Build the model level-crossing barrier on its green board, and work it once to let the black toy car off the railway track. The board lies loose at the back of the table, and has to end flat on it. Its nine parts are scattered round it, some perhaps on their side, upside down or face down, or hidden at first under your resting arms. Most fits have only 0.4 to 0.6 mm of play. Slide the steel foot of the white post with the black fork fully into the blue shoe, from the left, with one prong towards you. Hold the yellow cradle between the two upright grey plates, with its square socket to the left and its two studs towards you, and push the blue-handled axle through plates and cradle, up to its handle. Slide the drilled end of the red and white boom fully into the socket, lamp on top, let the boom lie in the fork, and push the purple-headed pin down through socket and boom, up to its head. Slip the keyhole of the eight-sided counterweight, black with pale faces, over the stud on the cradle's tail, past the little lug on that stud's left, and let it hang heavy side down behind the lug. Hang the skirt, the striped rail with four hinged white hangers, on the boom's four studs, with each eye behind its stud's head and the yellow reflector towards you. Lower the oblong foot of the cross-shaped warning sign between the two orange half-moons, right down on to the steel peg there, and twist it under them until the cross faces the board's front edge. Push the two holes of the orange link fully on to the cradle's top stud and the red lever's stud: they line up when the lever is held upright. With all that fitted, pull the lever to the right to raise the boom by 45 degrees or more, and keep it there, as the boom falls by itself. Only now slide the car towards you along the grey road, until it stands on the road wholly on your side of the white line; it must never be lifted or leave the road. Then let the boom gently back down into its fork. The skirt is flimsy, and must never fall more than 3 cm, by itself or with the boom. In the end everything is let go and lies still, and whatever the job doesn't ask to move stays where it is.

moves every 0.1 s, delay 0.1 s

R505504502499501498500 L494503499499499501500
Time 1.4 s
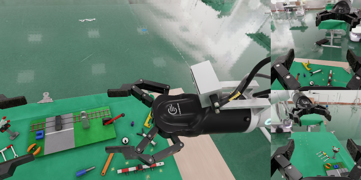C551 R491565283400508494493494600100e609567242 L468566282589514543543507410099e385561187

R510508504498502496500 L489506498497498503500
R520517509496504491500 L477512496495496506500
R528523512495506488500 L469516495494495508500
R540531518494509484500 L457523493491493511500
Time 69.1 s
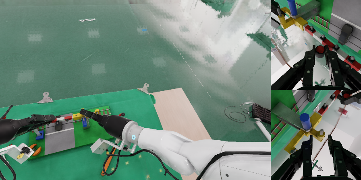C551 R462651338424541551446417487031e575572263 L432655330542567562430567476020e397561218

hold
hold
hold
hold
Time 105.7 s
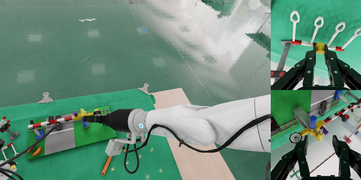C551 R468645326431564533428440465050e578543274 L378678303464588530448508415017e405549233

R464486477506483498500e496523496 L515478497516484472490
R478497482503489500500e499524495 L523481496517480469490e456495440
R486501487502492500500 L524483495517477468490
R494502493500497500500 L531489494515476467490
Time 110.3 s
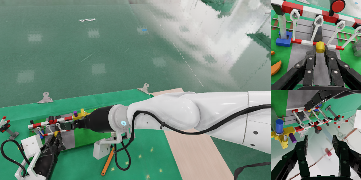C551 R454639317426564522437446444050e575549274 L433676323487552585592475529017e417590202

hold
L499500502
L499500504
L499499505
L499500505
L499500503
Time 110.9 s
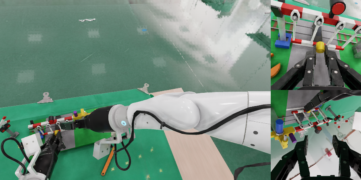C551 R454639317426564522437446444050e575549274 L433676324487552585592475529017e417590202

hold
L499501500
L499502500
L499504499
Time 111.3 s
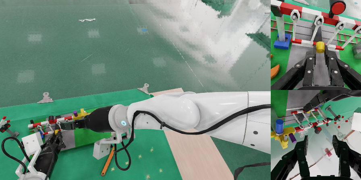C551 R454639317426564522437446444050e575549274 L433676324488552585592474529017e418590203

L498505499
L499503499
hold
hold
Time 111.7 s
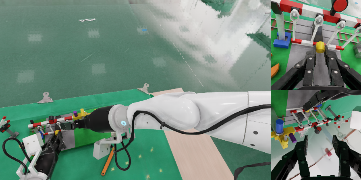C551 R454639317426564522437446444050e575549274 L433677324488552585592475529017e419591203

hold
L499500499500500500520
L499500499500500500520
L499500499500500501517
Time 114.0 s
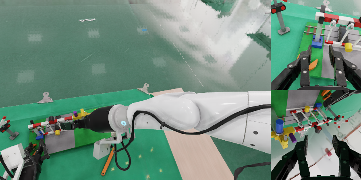C551 R454639317426564522437446444050e575549274 L414671312469550581591490541036e415591197

L443509512497489505500
L454508514498492503500
L463506515498493503500
L476505511499495502500
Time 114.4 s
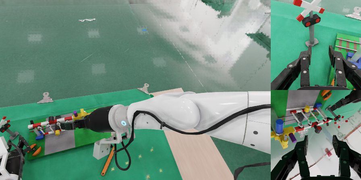C551 R454639317426564522437446444050e575549274 L392675316454550574585499553036e418591203

L485501509
L493501504
L496498502
L498497502
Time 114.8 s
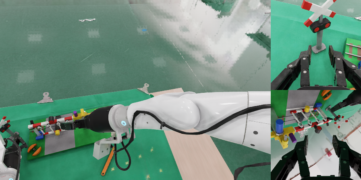C551 R454639317426564522437446444050e575549274 L387676318452550572583500556036e420590206

L498498502
L498498501
L498498501
L499498501
L499498501
L499499500
hold
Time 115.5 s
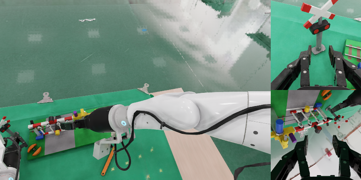C551 R454639317426564522437446444050e575549274 L387676319452549572583500556036e421590207

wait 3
L498502502499499500500
L496503504
L496506509
L496509510
L496508511499500500500
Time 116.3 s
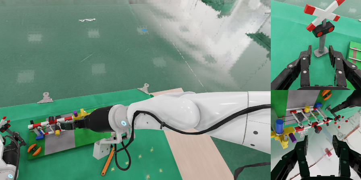C551 R454639317426564522437446444050e575549274 L384677321450550571582500557036e422590209

L497507511
L499506511
L498507509
L500506508
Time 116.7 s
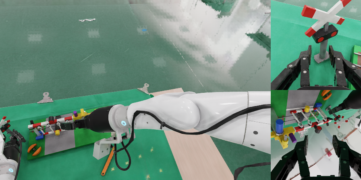C551 R454639317426564522437446444050e575549274 L381680324450550570582501558036e426589213

L501505507
L503503505
L503501502
L503501501
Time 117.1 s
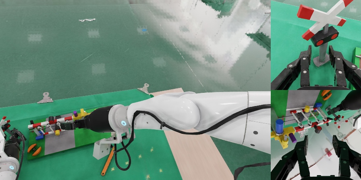C551 R454639317426564522437446444050e575549274 L380681326450550571582501557036e429589216

L502501501
hold
L503501501
L502501500
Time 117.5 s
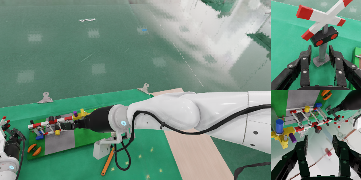C551 R454639317426564522437446444050e575549274 L380681326450550571582501557036e429589216

hold
hold
hold
L500501500500499500464
L500501500500499500464
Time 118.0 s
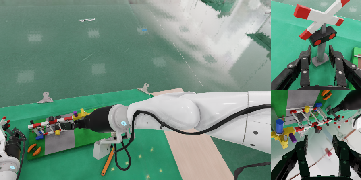C551 R454639317426564522437446444050e575549274 L381681326450550571582501557030e429589216

L502500501500500500475
L500499501500500500487
L499499500500500500487
L498499499500500500487
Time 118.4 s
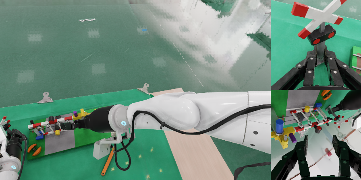C551 R454639317426564522437446444050e575549274 L381681327450551571582501557014e430589216

hold
hold
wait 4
R500502499494505502500 L500497500
R500504498488510504500 L500494500
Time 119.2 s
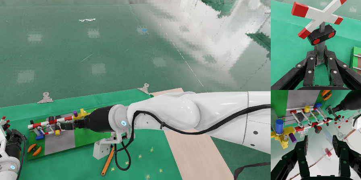C551 R454639317426564522437446444050e575549274 L381681326451550571582501557014e429589216

R500509496477518506500 L499489500500500501490
R500512496468525509500 L499487499500501502490
R500514494464529510500 L507485492498504506490
R500516493462531510500 L514485485495507510490
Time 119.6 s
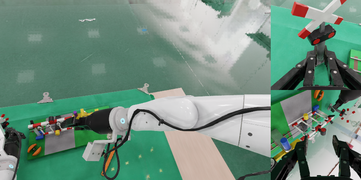C551 R454642316426564520434426490050e575551273 L382676326450549571583504555014e425589213

R499515494462531510500 L530485479497503505490
R499514495462531511500 L540483476499499499490
R500515494462531510500 L549485476500496494490
R500516494461532510500 L547485477501495492490
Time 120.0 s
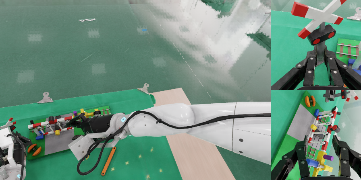C551 R454649314425563519456431558050e573554273 L395670318450550571585510552014e422590208

R499515496462532509500 L541492482501497493490
R500516496462532509500 L535499486500500494490
R499515497462532509500e495510497 L518506492
R499516498462532509500 L509510497
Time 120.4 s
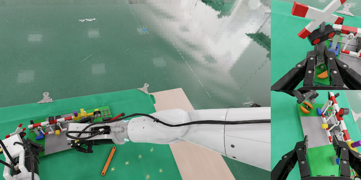C551 R454655312425563518502474597050e571557272 L409668311452554570584503555014e425593206

R498516499463531509500 L503510500
R498516500462533509500 L504508501
R499517502465531508500 L504504502
R498516505469529507500 L504502501
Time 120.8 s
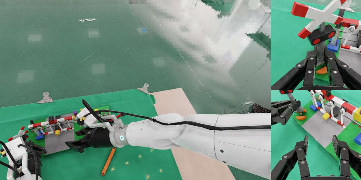C551 R454661312425564519546529584050e569560271 L410671310452554569583503555014e427593205

R499512505478521505500 L504500501
R498508503486514504500 L503500501
R499504502493507502500 L503500502
R500502500498502500500 L502500501e498498504
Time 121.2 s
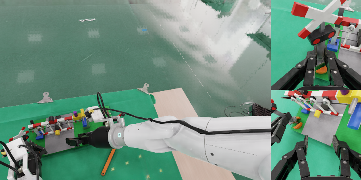C551 R453665314426564521563553557050e565562271 L410671310453554570584503555014e427594205

hold
L498499500
L498499500
hold
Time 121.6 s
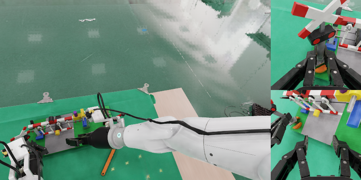C551 R453666314427565521563554556050e565562271 L411671311453554570584502554014e427593206

hold
hold
hold
hold
L500503500
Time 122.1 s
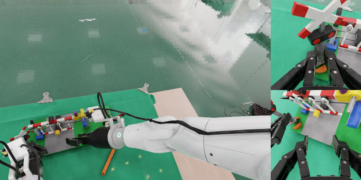C551 R453666314427565521563554556050e565562271 L411671311453554570584502555014e427593206

L500505499
L501505499
L504505500
L504504500
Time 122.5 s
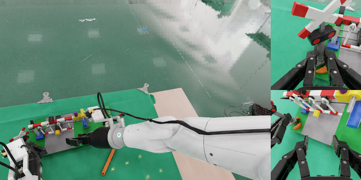C551 R453666314427565521563554556050e565562271 L410672310452554570583502555014e427593206

L503504500
L503504500
L503504500
L504505500
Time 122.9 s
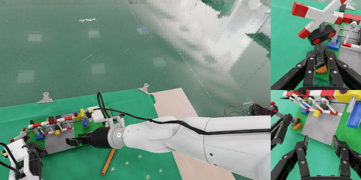C551 R453666314427565521563554556050e565562271 L410673310452554570583503555014e427593206

L503506500
L503505499
L504505497
L504505497
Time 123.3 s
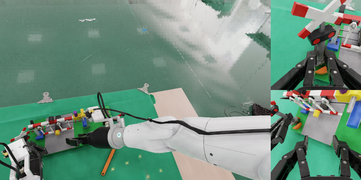C551 R453666314427565521563554556050e565562271 L410673311452553570583502555014e428594206

L504505497
L504505497
L504505497
L504505497
L503505498
L503505498
L503505497
L503505497
L503505497
L503505497
L502503498
L501502499
L500501499500500500490
L499500500
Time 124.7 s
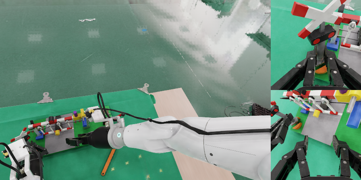C551 R453666314427565521563554556050e565562271 L410673311453553570584502555014e428594206

L499498500
L499496500
L499496500
L496494502
